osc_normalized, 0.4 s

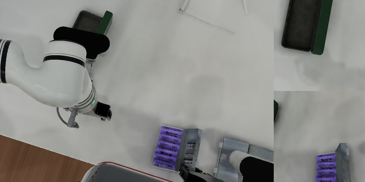R 179 -79 58, 31 46 -83, 6 -88 -47, 29. L 235 159 92, -1 0 -100, 6 -100 0, 54. Camera 96 16 1017, 22 6 -97, 28 -96 0

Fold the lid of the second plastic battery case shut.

[-0.010, 0.148, 0.080, -0.086, -0.063, 0.304, -0.68, 0.000, 0.000, 0.000, 0.000, 0.000, 0.000, -0.82]
